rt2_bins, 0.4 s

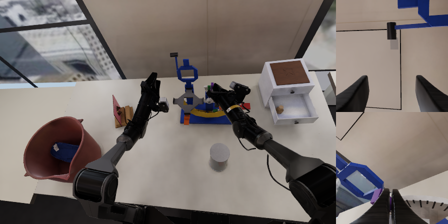R 490 -21 256, 90 41 -15, 20 -69 -70, 0. L 482 216 323, 96 -23 14, 14 2 -99, 52. Camera -6 1 892, 50 22 -84, 12 -98 -18

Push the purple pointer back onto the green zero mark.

0 128 133 128 128 128 128 255 128 128 128 128 128 128 123
